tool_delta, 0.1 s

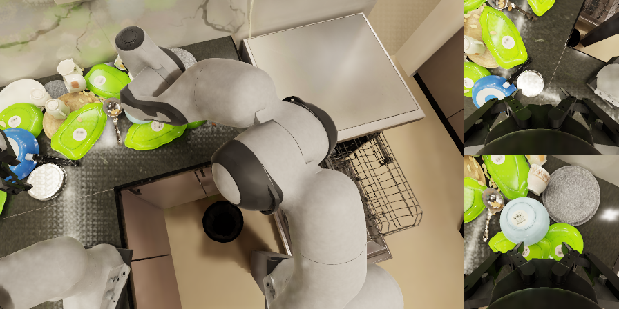R -255 778 497, -7 98 17, 80 -5 60, 85. L -611 716 189, 1 100 1, 61 1 -80, 85. Camera 901, 0 94 33, 100 0 0

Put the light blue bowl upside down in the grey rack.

R542466514501501494500 L500500500500500500500
